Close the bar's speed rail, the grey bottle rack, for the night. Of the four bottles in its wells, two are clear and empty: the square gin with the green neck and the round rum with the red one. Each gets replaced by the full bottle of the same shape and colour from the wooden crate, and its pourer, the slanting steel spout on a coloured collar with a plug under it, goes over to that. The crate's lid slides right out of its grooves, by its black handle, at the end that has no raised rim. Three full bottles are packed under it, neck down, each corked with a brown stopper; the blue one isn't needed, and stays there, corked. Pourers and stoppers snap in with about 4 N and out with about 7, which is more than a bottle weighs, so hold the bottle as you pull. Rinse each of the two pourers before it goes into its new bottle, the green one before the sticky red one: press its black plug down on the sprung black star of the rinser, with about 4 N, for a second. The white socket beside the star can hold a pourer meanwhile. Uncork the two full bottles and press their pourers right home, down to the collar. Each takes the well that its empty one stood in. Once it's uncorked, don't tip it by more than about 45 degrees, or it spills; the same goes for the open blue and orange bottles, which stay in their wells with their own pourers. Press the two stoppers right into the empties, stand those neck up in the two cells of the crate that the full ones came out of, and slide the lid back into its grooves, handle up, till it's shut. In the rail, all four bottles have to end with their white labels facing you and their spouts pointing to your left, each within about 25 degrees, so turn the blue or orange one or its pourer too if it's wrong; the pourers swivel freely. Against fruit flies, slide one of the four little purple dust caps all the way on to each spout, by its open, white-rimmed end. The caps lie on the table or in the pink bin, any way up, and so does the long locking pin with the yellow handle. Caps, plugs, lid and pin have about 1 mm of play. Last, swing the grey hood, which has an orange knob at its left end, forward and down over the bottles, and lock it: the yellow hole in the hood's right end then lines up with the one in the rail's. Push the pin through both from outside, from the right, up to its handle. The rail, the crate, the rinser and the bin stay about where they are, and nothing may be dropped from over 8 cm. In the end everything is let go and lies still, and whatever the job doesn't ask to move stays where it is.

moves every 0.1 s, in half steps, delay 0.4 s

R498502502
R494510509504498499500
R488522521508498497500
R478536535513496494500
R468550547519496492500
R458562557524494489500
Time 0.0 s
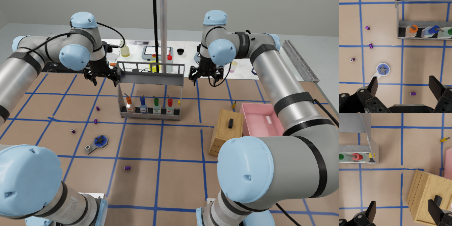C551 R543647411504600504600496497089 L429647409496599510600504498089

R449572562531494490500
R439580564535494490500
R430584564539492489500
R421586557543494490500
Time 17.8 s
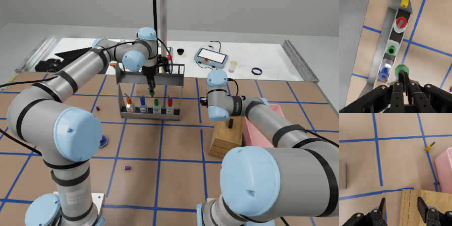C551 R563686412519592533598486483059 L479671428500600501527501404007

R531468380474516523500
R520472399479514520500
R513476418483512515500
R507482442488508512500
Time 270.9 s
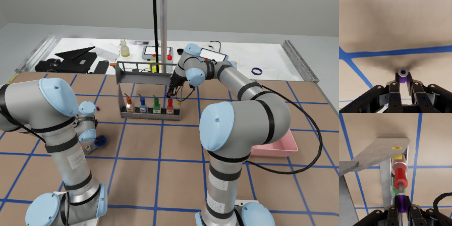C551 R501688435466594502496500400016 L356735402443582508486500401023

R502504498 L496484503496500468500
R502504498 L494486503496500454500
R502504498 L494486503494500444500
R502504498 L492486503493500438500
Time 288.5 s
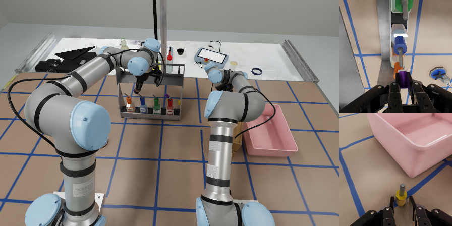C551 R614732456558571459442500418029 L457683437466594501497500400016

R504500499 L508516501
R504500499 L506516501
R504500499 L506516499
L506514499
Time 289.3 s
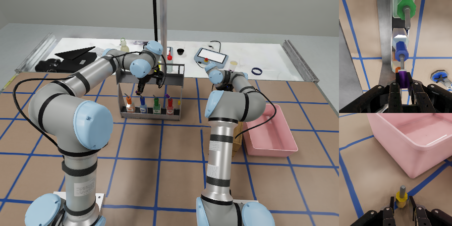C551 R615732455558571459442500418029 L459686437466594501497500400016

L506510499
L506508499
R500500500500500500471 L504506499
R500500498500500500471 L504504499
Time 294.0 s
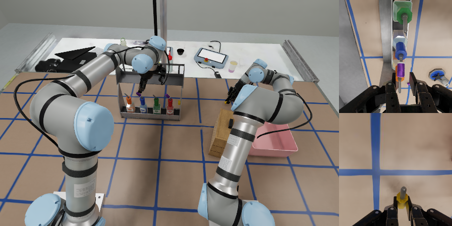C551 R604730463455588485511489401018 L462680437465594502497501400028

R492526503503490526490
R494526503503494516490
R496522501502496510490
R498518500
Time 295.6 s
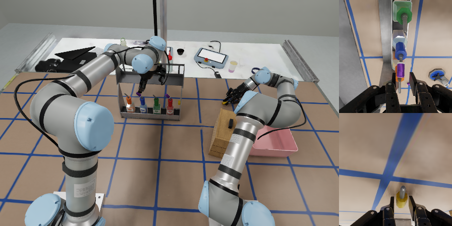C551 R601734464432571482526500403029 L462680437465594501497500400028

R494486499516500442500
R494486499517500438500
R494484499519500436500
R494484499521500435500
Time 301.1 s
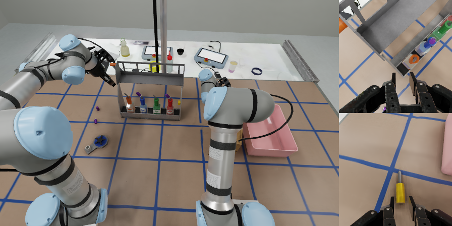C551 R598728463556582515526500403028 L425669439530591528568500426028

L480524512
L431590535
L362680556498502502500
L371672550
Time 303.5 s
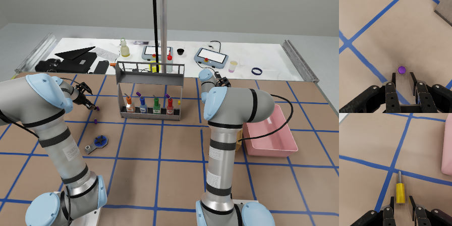C551 R598728463556582515526500403028 L381727445531591528568500427028

hold
hold
hold
R506508501 L500504500500508498500
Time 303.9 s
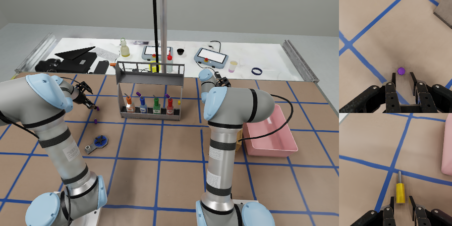C551 R598728463556582515526500403028 L382725445530591529568500427028

R515514503 L500506502500516498500
R521522506 L503512504500530498500
R526530507 L505516505500540498500
R528534509 L505518505500548500500
R528534509 L505518505500552500500
R524528508 L505520505500546500500
R518522507 L507524505500538500500
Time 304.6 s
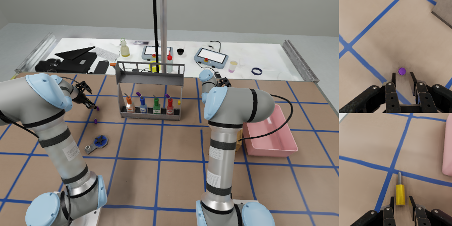C551 R599728464556582515526500403028 L382725446532591528565500424028

R511516506 L511530506500526498500
R507510505 L518536507500516498500
R505508503 L515532505500510498500
R505504503 L515528503
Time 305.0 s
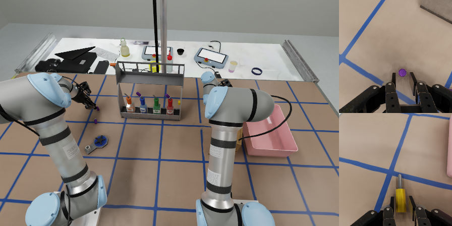C551 R602733464556582515526500403028 L382728447537591520547501412028

R502504502 L511520502
R502502502 L509514502
R502502502500502500472 L506510501
R502502502500502500472 L504508501
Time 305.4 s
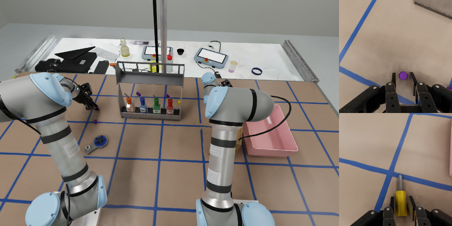C551 R603734465556582515526500403028 L383731447539591517539500408028

R500500502500502500472 L504506501
L504504499
R500490502500500500482 L504504499500500500472
R500480500500500500483 L502504500500500500472
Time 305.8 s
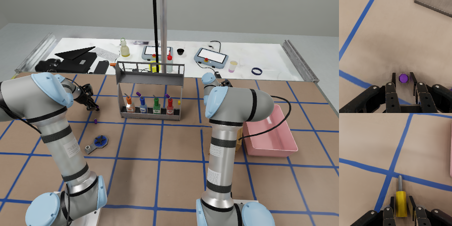C551 R604735465556582515526500403028 L384733448539591517538500408028

R500480500500500500483 L502502500500500500472
R500472500
R500466502 L500502498498500500482
R500468502 L500502498498500500484
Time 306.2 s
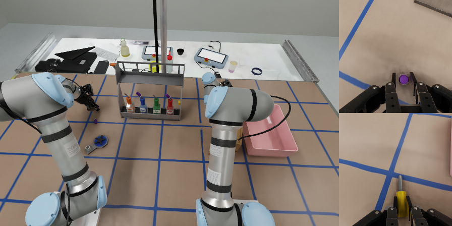C551 R604735465556582514525500403018 L384733448539591517538500408028

R500464502 L500492498498500500484
R500460502 L500480498498500500484
R500466502 L500478498
R500474502 L498474500
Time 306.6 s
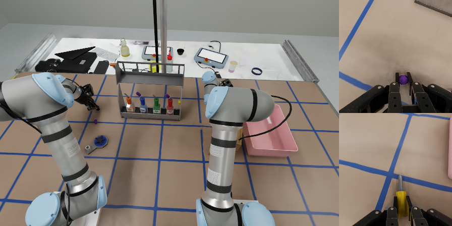C551 R604733465556582514525499403018 L384733448539591517538501408017

R500480500 L496472503
R500486500 L496476503
R500490500 L496478503
R500494500 L496480503
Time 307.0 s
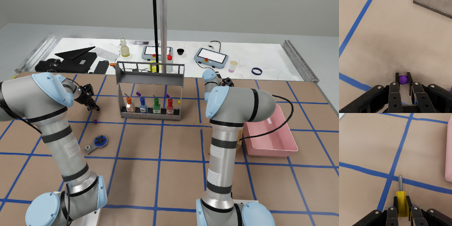C551 R604729465556582514525499403018 L385733447539591515538499408017

L496482503
L496484503
R500504498 L497484505
R500504500 L497484505
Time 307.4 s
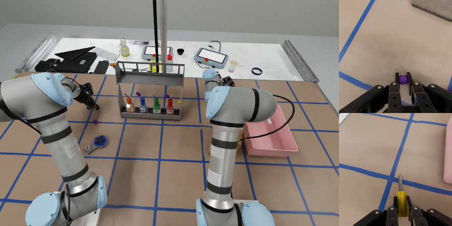C551 R604727465556582514525500403018 L385730447539591515538499408017

R500504500 L497484505
L496484503
L496484503
L496484503
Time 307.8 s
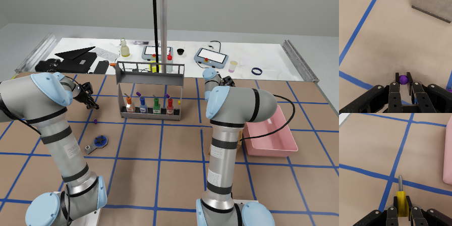C551 R604727465556582514525500403018 L385729447539591515538499408017

L496484503
L496484503
L496486503
L496488503
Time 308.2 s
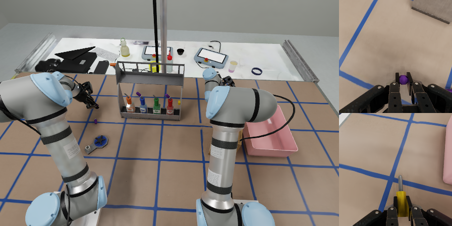C551 R604727465556582515525500403018 L385728447539591515538499408017

L496490503
L496490503
L496492503
L498494502
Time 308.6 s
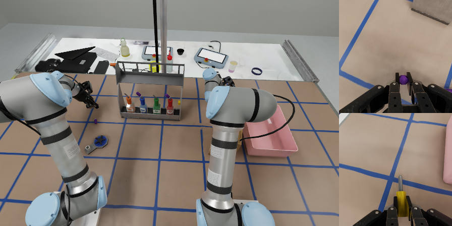C551 R604727465556582514525500403018 L385727447539591515538499408017

L498496502
hold
hold
hold
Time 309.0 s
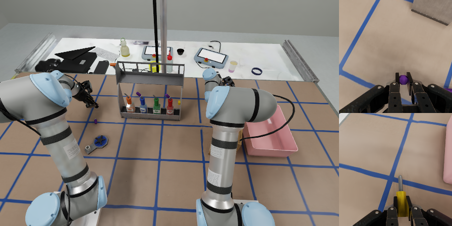C551 R604727465556582514525500403018 L385726447539591516538499408017

hold
L514490499501496496490
L550458497499490482490
L602408493497480464490
L656354485494470444490
L699304475489462429490
L665334478489468441490
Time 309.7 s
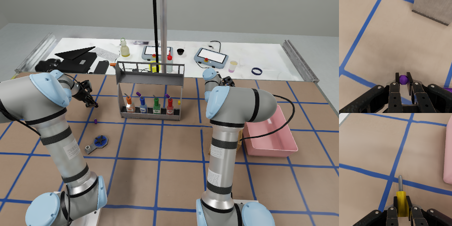C551 R604727465556582514525500403018 L385725448539591516538500408017

L673314470484468436490
L668308463482470434490
L659310458480472435490
L632338463482476444490
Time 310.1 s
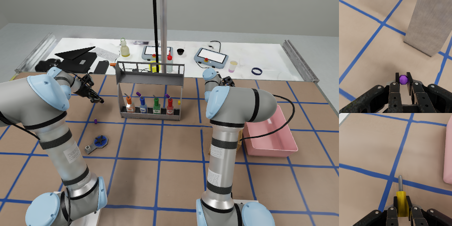C551 R604727465556582514525500403018 L400710447554582520547490413017

L590386471486484460490
L556432482489490476490
L530464488494496487490
L515484493497498494490
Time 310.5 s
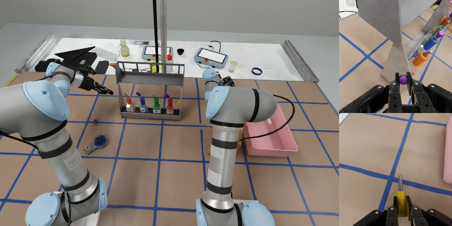C551 R604727465556582514525500403018 L420688443571566523553471420017

L508494497
L506498499
L504500499
hold
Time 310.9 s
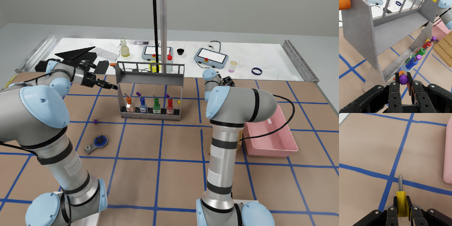C551 R604727465556582514525500403018 L428677440578558524553460425017

hold
hold
hold
hold
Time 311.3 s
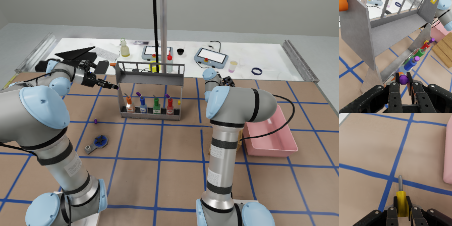C551 R604727465556582514525500403018 L429676440578557524553460425017

L508508499
L516516497
L524522496
L528526495
L526524495
L526522495
L524522496498500500490
L524520496496500503490
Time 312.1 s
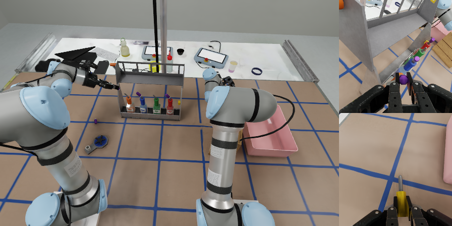C551 R604727465556582514525500403018 L431678440578557524553460425017

L518516497
L515516495
L513516495497498505490
L513516495497498505490
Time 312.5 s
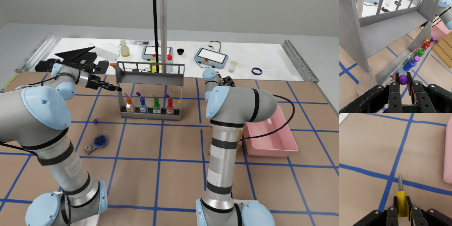C551 R604727465556582514525500403018 L434680439578557524553460425017

L514518497
L512516498
L510516498
L508514499
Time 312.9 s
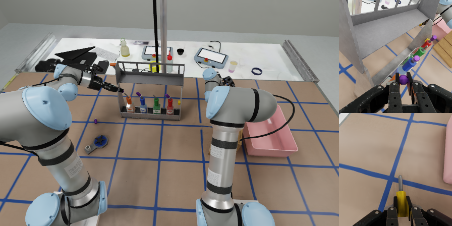C551 R604727465556582514525500403018 L436681439578559524553460425017

L506514499
L506514499
L506514499
L504512499
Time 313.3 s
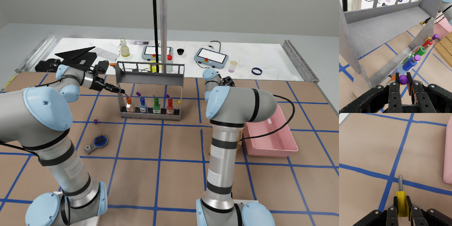C551 R604727465556582514525500403018 L438683439576560524554460426017

L504512499
L504512501
L504510501
L504510499
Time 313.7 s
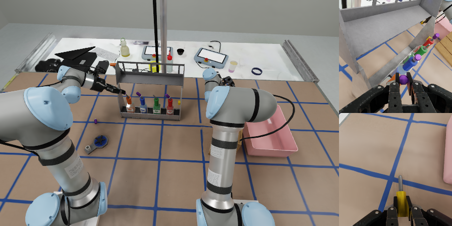C551 R604727465556582514525500403018 L438684438576560524554460426017

L504510499
L504510499
L504510499
L504510499
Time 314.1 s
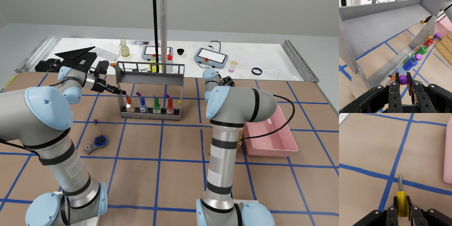C551 R604727465556582514525500403018 L439685438576560524554460426017

L504510499
L504510499
L504510499
L504508499
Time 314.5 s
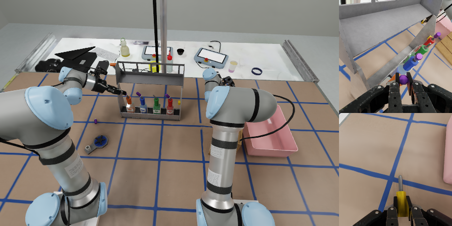C551 R604727465556582514525500403018 L439686438576560524554460426017

L502508500
L502506500
L500504500
hold
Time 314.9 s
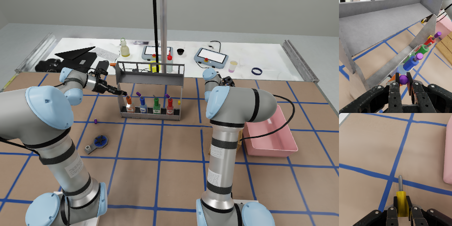C551 R604727465556582514525500403018 L440687438576560524554460426017

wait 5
L500502500498500500514
L500500500498500500512
L500500500498500500512
L500500500500500500512
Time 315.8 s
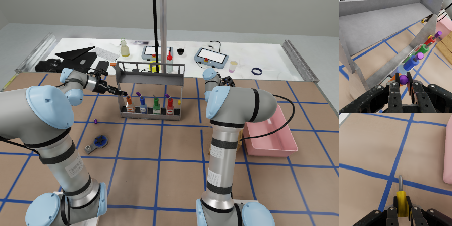C551 R604727465556582514525500403018 L440688438576560524554460426017

L496490499500500500510
L489476498
L489476498
L486466499
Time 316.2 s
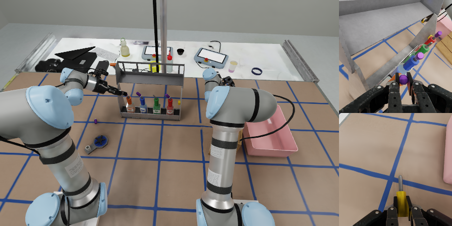C551 R604727465556582514525500403018 L440688438576560523554460426017

L483462497
L486466499
L483464497
L481460495
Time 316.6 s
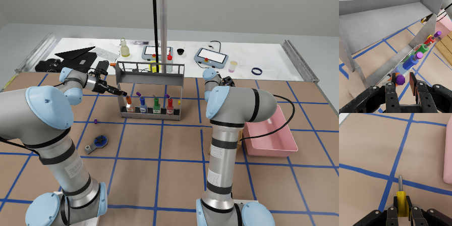C551 R604727465556582514525500403018 L440687438576560523554459427028

L485466497
L481464495
L479464494
L481470495
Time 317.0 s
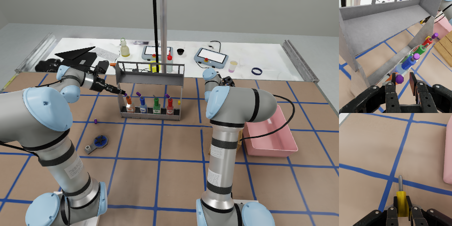C551 R604727465556582514525500403018 L438684437576560523554459427028

L479468494
L476466492
L480470493
L485476495
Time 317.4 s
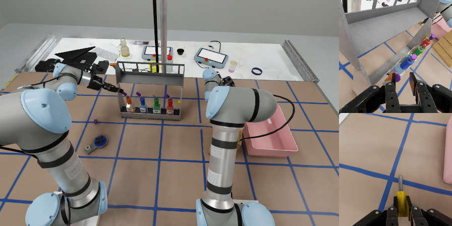C551 R604727465556582514525500403018 L436680437576560523554459427028

L491484498
L494490499
L496492501
L498494500
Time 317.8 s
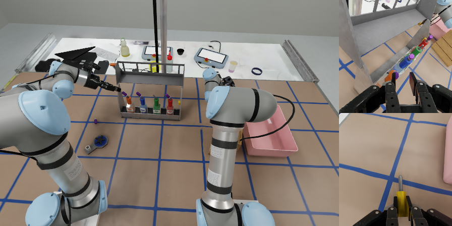C551 R604727465556582514525500403018 L433677436576560523554459427028

L498494500
L500496500
hold
hold
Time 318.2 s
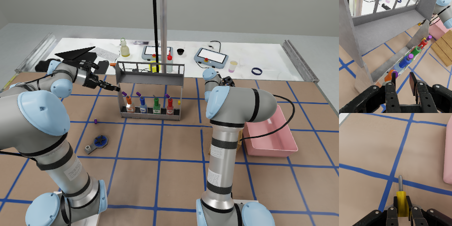C551 R604727465556582514525500403018 L433676436576560523554459427028

hold
hold
hold
L498508500498500502500
